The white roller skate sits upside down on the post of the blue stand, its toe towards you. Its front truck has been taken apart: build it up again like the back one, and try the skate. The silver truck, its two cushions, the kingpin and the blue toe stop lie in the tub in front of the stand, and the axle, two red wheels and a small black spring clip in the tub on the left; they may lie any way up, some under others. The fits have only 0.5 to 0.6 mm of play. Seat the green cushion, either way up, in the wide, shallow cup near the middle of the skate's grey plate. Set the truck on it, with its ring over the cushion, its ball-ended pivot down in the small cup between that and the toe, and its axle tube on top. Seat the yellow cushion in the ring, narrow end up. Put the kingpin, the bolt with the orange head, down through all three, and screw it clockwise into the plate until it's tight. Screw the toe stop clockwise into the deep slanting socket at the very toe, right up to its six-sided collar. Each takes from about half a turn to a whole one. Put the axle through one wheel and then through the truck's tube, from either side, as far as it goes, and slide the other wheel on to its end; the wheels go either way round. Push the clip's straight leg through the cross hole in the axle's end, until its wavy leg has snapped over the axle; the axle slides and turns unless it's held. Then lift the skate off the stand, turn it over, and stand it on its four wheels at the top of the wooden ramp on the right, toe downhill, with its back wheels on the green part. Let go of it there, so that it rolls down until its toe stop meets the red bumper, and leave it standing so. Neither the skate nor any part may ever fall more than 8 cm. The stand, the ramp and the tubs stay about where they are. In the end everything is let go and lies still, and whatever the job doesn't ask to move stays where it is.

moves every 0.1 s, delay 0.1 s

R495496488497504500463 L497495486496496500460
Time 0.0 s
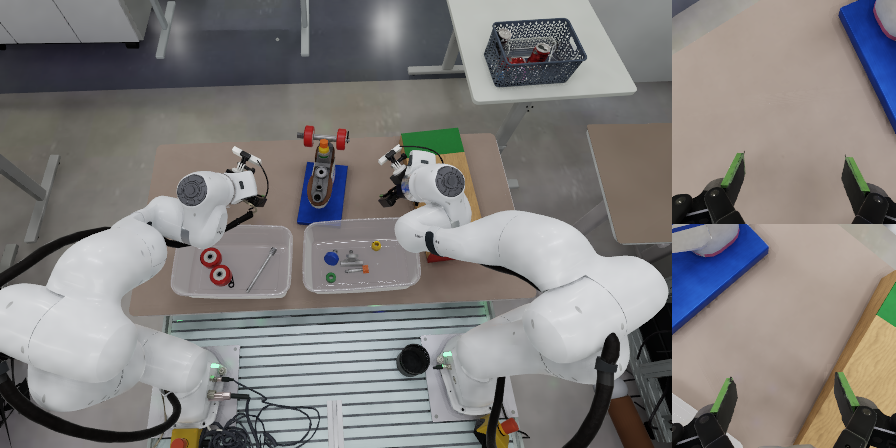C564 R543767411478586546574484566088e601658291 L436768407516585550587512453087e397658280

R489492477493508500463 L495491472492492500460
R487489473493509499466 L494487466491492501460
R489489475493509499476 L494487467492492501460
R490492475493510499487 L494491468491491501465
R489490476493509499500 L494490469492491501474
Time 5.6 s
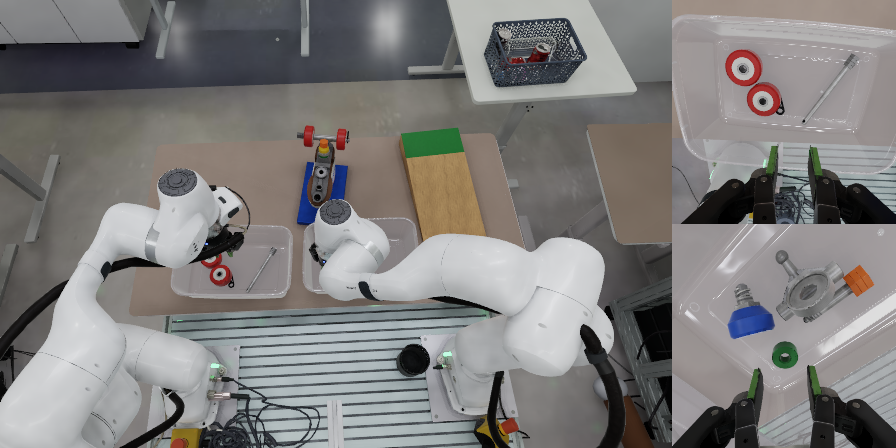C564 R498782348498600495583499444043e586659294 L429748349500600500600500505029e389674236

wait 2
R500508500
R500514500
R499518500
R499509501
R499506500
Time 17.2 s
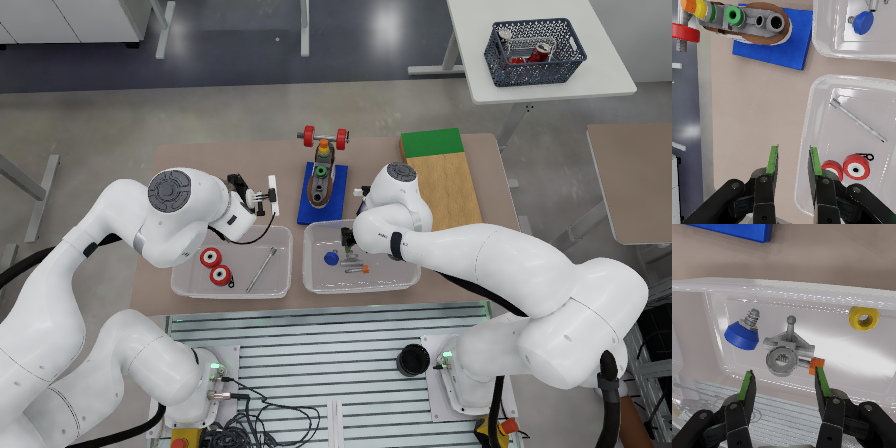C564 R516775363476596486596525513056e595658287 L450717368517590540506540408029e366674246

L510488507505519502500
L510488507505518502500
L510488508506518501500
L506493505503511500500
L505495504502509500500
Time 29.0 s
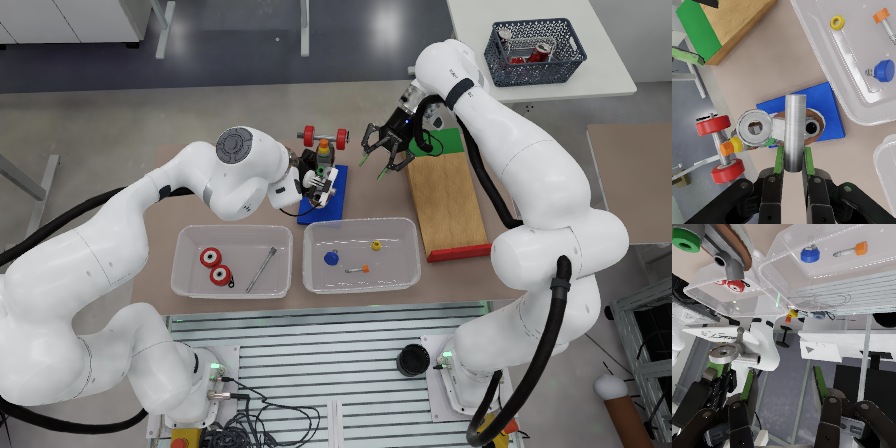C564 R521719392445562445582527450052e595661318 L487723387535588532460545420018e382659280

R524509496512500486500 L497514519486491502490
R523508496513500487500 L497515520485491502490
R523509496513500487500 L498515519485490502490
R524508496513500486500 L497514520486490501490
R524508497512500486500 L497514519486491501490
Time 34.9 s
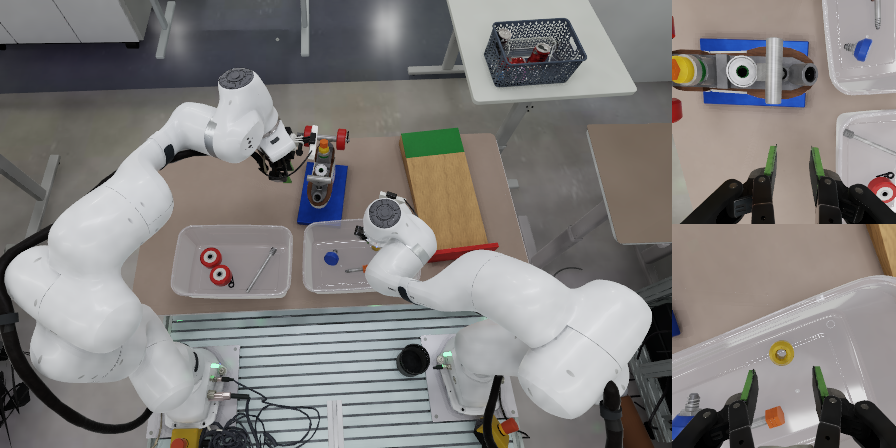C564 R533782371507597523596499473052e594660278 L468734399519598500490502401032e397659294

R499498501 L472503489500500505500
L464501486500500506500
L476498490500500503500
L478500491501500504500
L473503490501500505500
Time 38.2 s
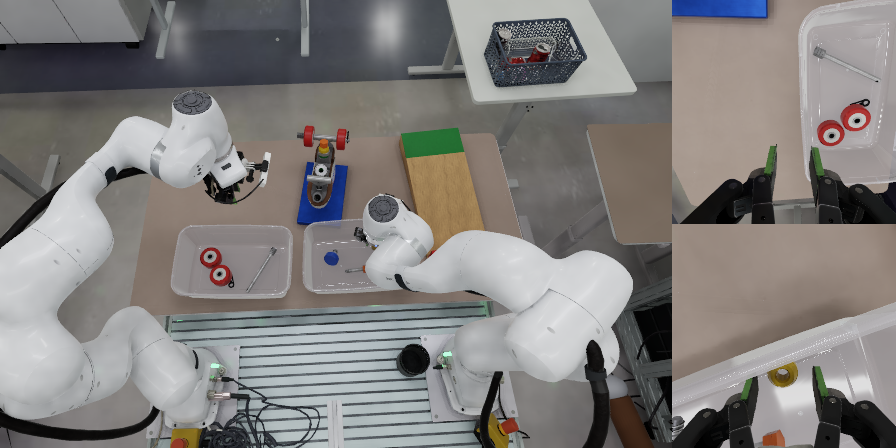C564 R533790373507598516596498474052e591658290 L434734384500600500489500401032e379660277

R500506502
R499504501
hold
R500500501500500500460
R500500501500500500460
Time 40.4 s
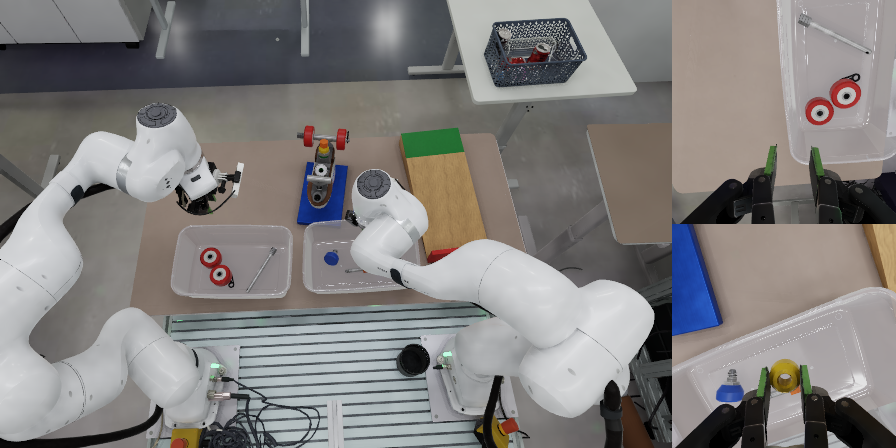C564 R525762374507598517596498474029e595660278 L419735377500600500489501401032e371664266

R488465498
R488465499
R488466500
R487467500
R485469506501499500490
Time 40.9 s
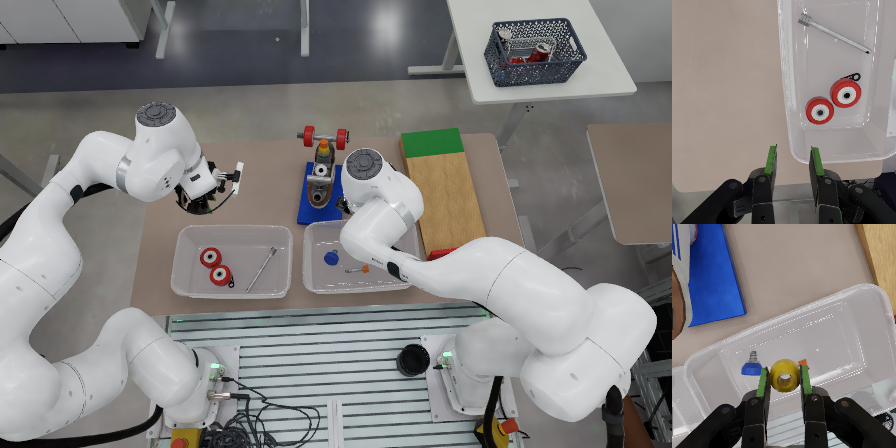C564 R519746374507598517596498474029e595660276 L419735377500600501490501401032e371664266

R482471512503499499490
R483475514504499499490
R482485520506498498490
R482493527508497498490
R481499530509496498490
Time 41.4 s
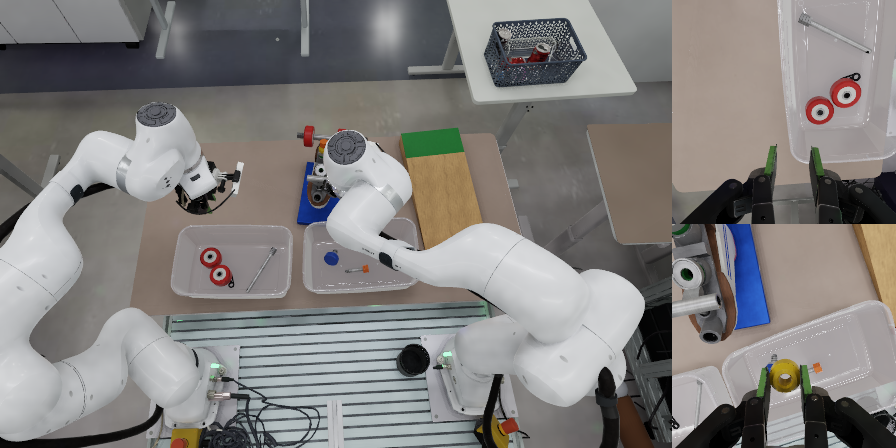C564 R511732380507597523597499476029e593659282 L419735377500600500489500401032e371664266

R483501531509496498490
R484502531509497498490
R482506531509497498490
R483506533509497498490
R484505531509497498490
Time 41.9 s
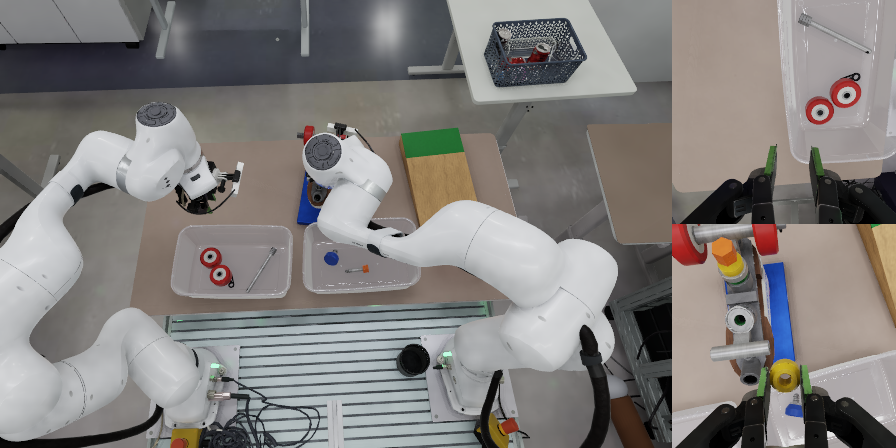C564 R500734397508591541598499483029e588659295 L419735377500600500489500401032e371664266

R486505527508498498490
R490503519506498499490
R492505515504499499490
R495505512503499499490
R494508512503499499490
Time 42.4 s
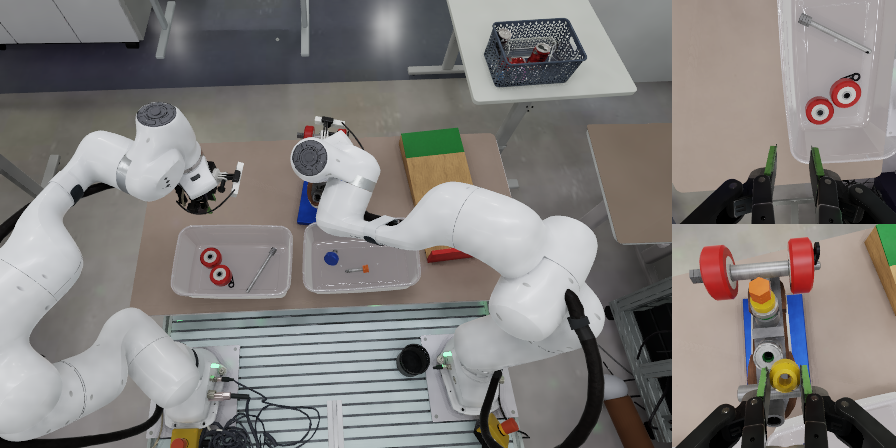C564 R494737408508586551599499486029e585660306 L419735377500600500489500401032e371664266

R496506510
R496504507502499500490
R497502505
R497503505502500500490
R497503505502500499490
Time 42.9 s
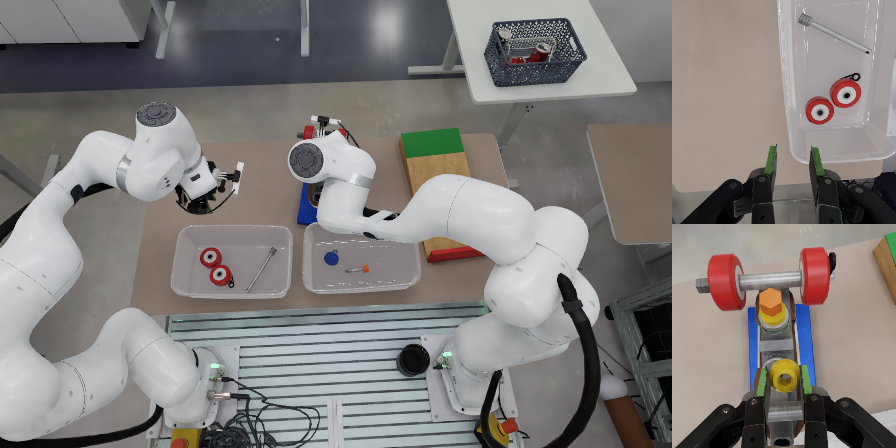C564 R492739413508584554599499487029e584661311 L419735377500600500489500401032e371664266

R496504506
R497502505
R499500502
hold
hold
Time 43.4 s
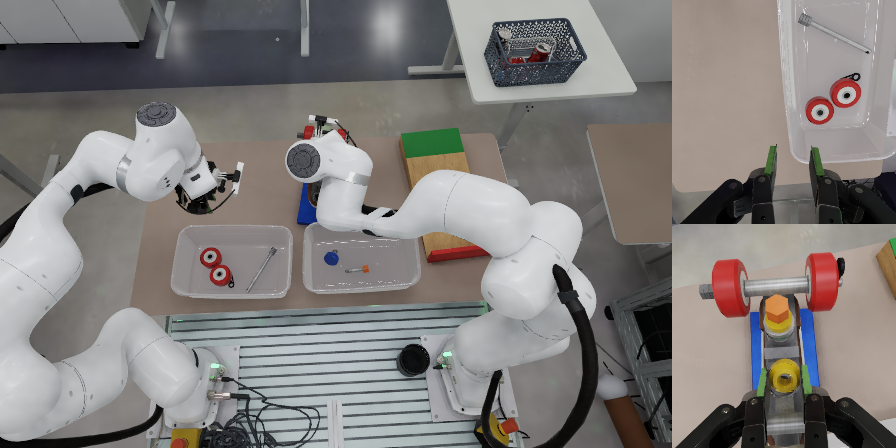C564 R491741415508583555599499488029e584662314 L419735377500600500489500401032e371664266

hold
hold
R500502498498499501490
R499505496495499502490
R498507495494499503490
R498506495494499503490
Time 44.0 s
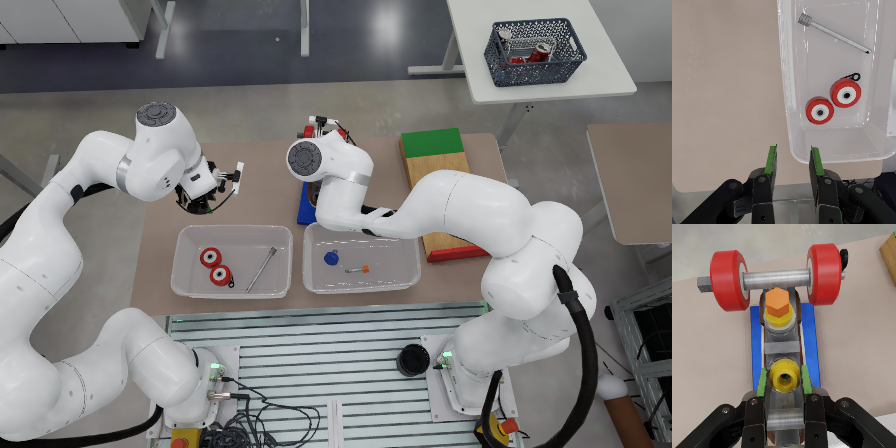C564 R491742414506585552599500488029e584662314 L419735377500600500489500401032e371664266

R497505496496499502490
R499504498
R499503500
R499504500
R499503500
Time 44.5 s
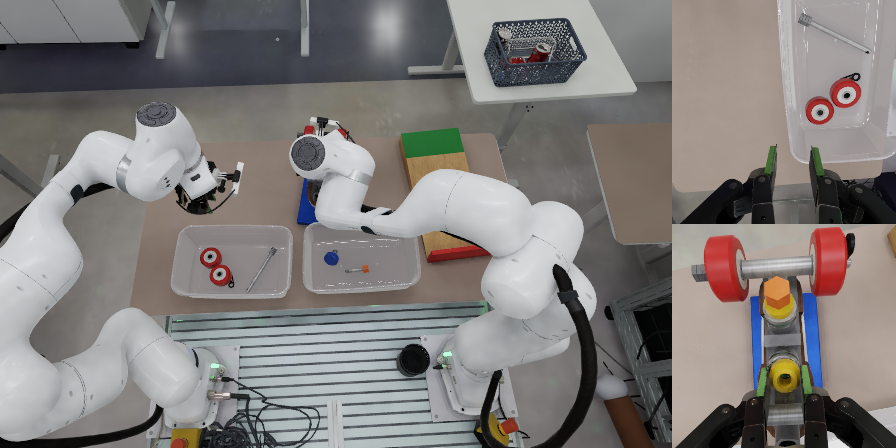C564 R490744412505588548599501489029e584662314 L419735377500600500489500401032e371664266

R499504501
R499505502
R499505502
R499503501
hold
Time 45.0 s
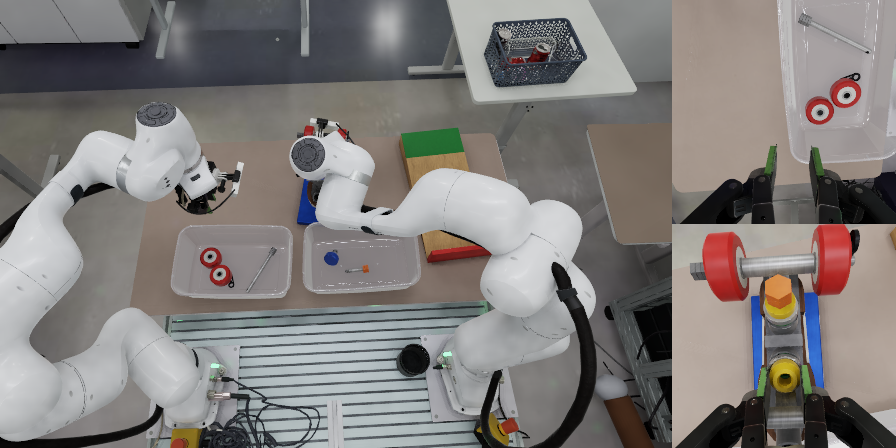C564 R490745413504588548599501489029e584662315 L419735377500600500489500401032e371664266

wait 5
R500501500
R501499500
R501499500500500500514
R500499500500500500514
R500499500500500500514
R500499500500500500507
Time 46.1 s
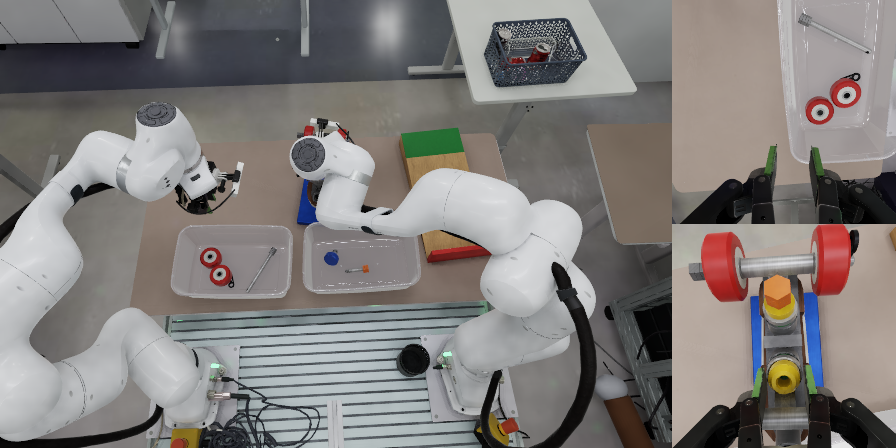C564 R490745413504588548599501489040e584662315 L419735377500600500489500401032e371664266

R499493497
R499488494
R499476487
R499469482
R499474484
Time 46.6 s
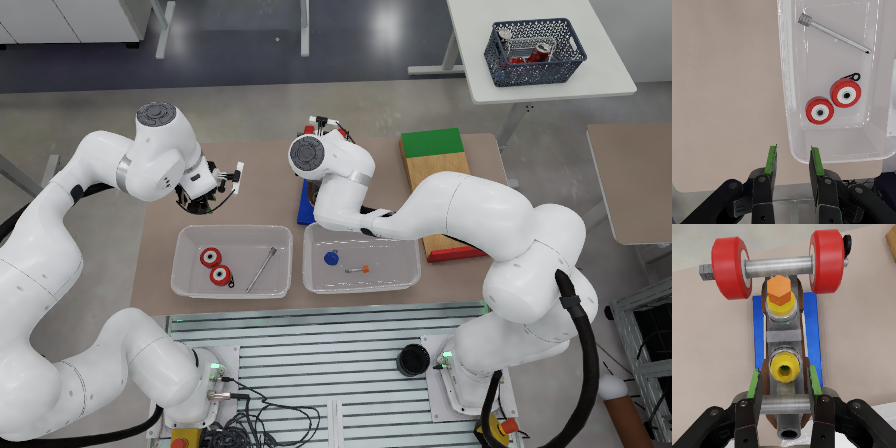C564 R490739410504587549599501489043e584661312 L419735377500600500489500401032e371664266

R500489492498482490500
R500501500497464480500
R500501502496458478500
R499498500497459478500
R499498499497459478500
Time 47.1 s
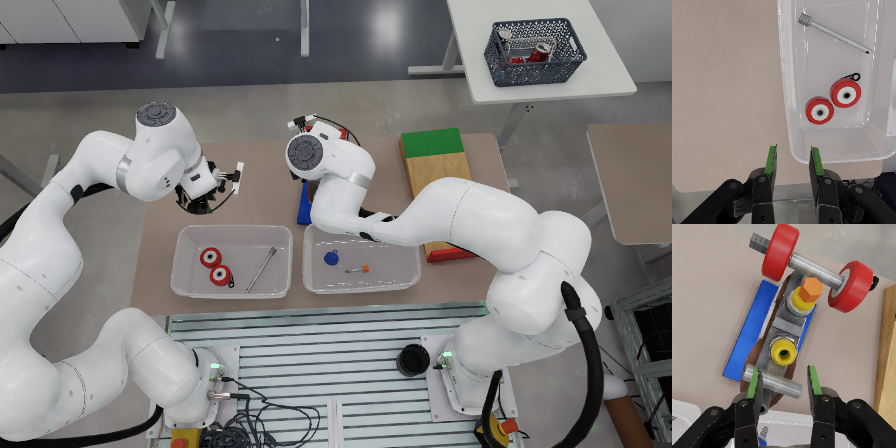C564 R490735407504587548589475538043e585660308 L419735377500600500489500401032e371664266

R500498499497459477500
R501498500497459477500
R501498500497459477500
R500498500496459478500
R501498500496459478500
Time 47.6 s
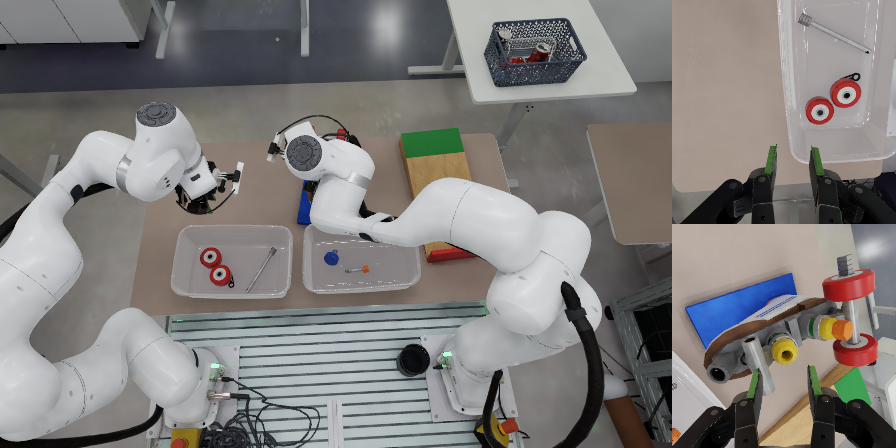C564 R489735407504587549521452585043e585660307 L419735377500600500489500401032e371664266

R512492493498471488500
R523487485499483497500
R529483481500488501500
R526486480499488501500 L514504496
R523488484499488501500 L528508492
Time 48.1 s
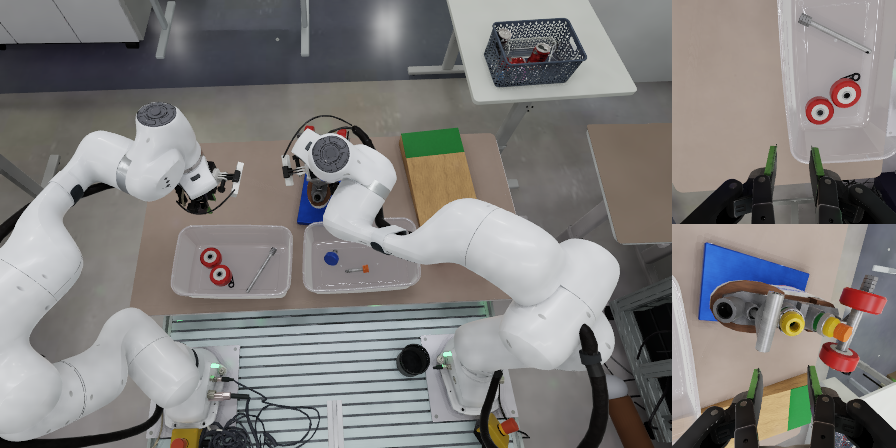C564 R498730402498588548476453585043e589659293 L420735377500600500489500401032e372664267

R526487484499488501500 L537512490
R525486481500487501500 L534512492
R525486482500487501500 L532510492
R526487483500487501500 L533510491
R525487482500487501500 L534511491
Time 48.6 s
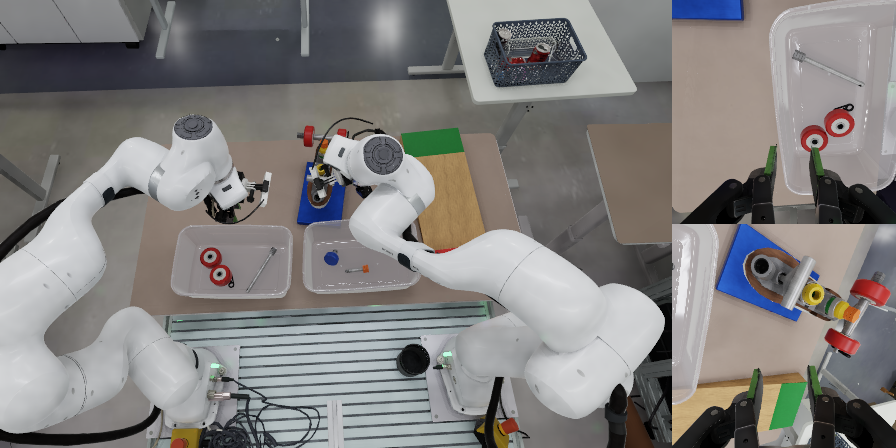C564 R511723395487588546458453578043e599660276 L437740373500600500489500401032e375662270

R526486482501487501500 L533511491500498499500
R526486481501488501500 L533511491
R525487481501488501500 L533511491500497498500
R525486482501487502500 L534512491500496497500
R525486482501487502500 L533512491500496497500
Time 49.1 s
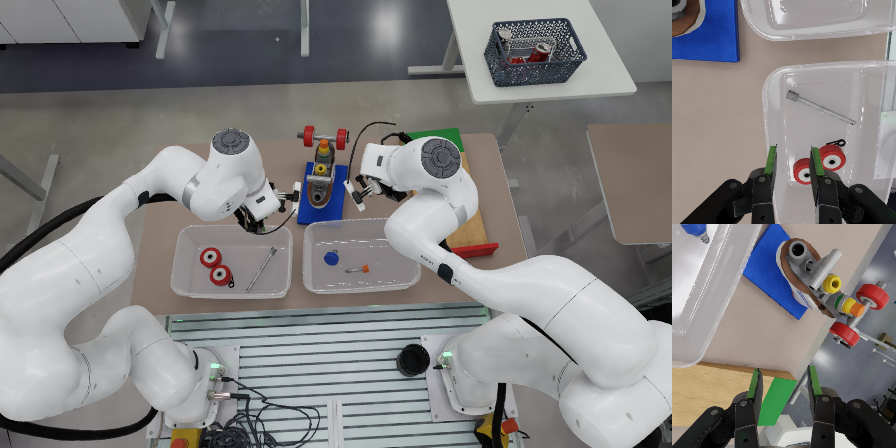C564 R524716387476587543442451566043e613665264 L454745369502600500493500400032e380660274

R526486482502488501500 L532514491500496497500
R525486482503488501500 L532515492501495496500
R525487482503488501500 L532516492501494496500
R526487482502487502500 L531517491500494496500
R525486482502487501500 L531518491500495496500
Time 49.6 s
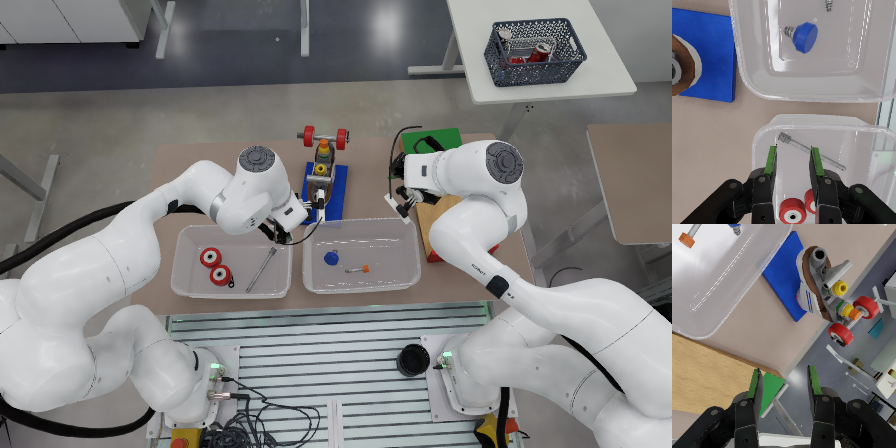C564 R538709379465584540431447549043e628673255 L470753365508600501502501400032e386659279

R525486482503488501500 L530519492500495496500
R515492489502493501500 L529520491500495497500
R505498496 L529519492500496497500
R498501501 L529520493501496497500
R498499501 L529520492501497497500
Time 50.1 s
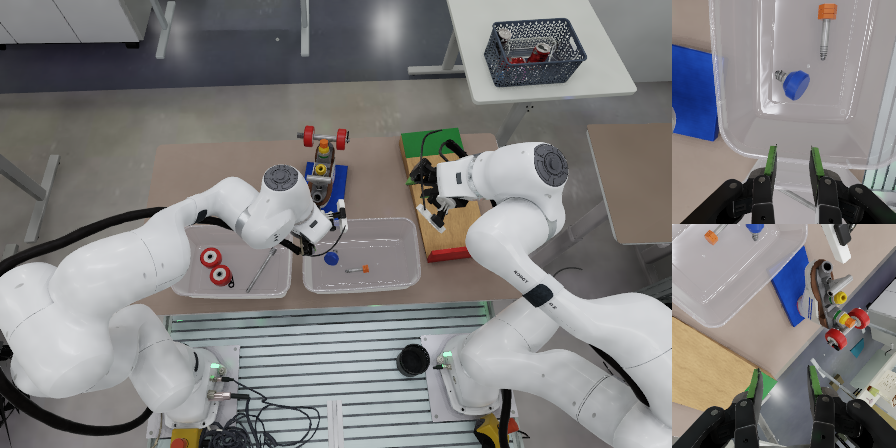C564 R546705374458583537426445539043e637680251 L486763361513599501510500401032e394658284

R500498499 L529520491
L529520492500499499500
L530520493
L530520493
L527518493
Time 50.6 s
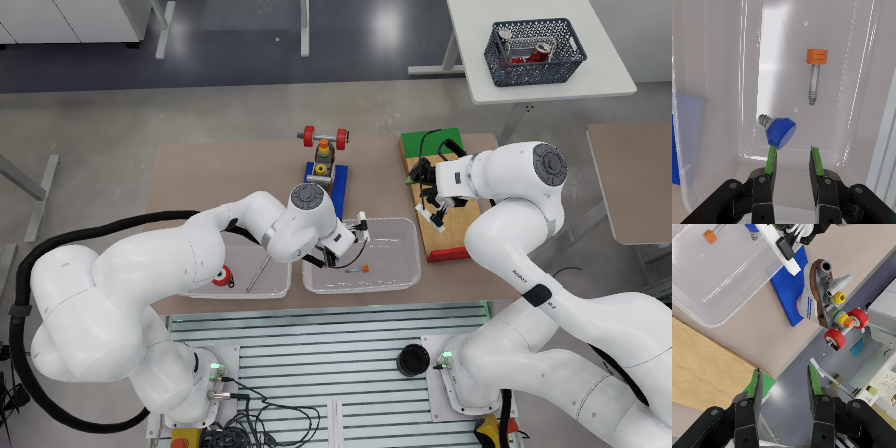C564 R546705374458583538426445538043e637680251 L500774358515599502512500401032e405658290

L517510496
L513507497
L513507497
L515510496
L513508497
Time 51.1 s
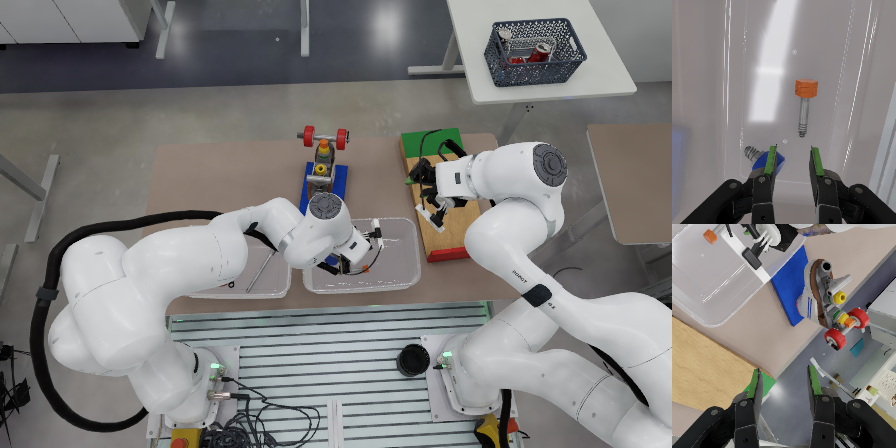C564 R546705374458583538426445538043e637680251 L509780356515599502512500401032e413660295

L508504498
L507503498
L507504498
L507504499
L506503499
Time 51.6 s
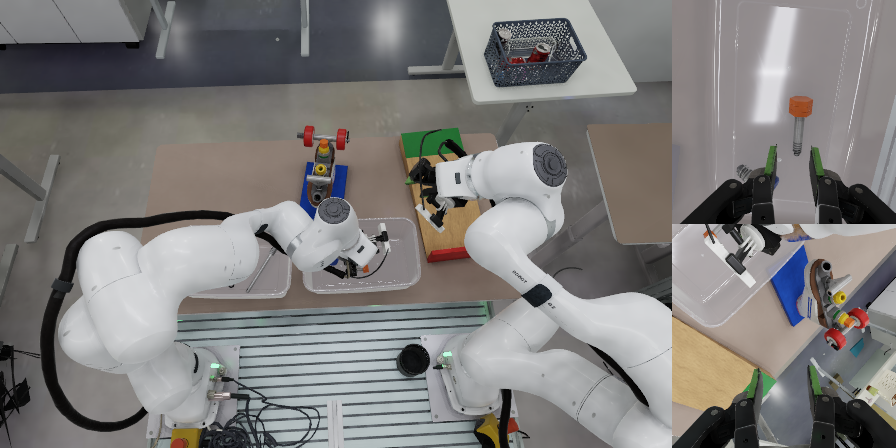C564 R546705374458583538426445538043e637680251 L513783355515599502513500401032e417661297

L506503499
L504502499
L502500499
hold
hold
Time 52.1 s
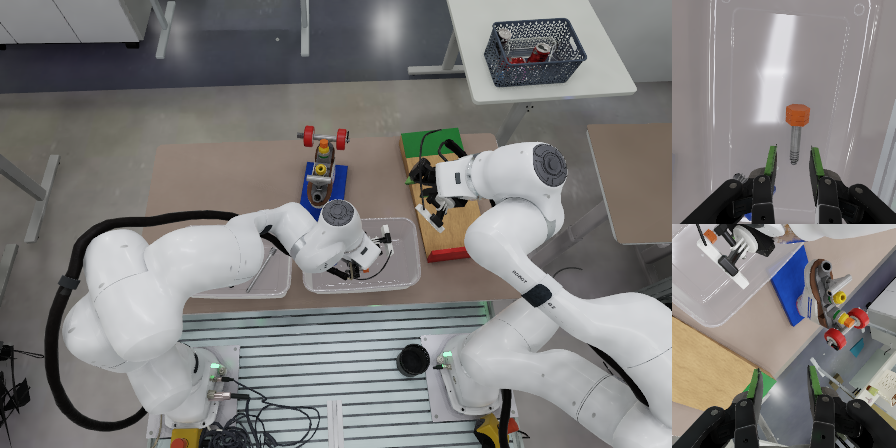C564 R546705374458583538426445538043e637680251 L515784354515599502513500401032e418662298

hold
hold
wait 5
L502508499
L503515498500501500500
L504518498500502500500
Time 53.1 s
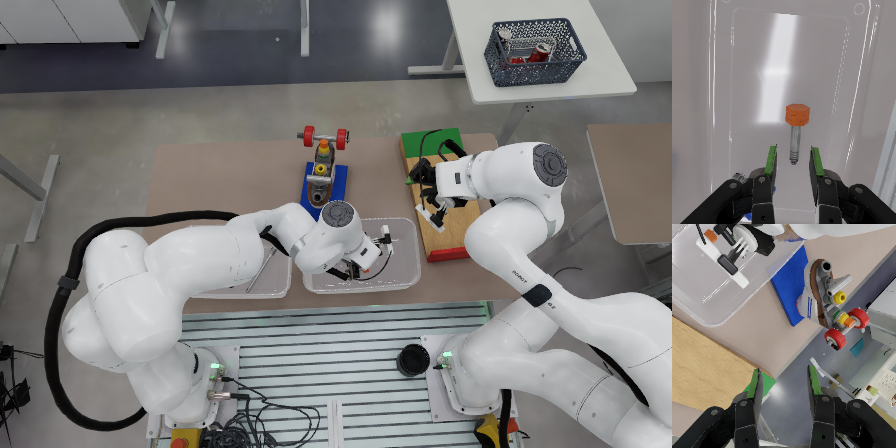C564 R546705374458583538426445538043e637680251 L515785354515599502512500401032e419662298

L504510500
L502506500
L502506500
L502510500
L503509501
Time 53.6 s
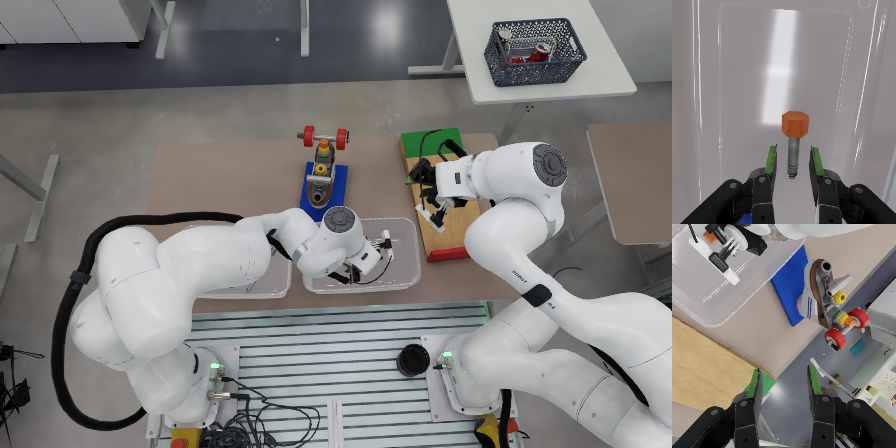C564 R546705374458583538426445538043e637680251 L516790354515599502511501401032e422663300

L503508500
L503507500
L503506500
L502504500
L501503500
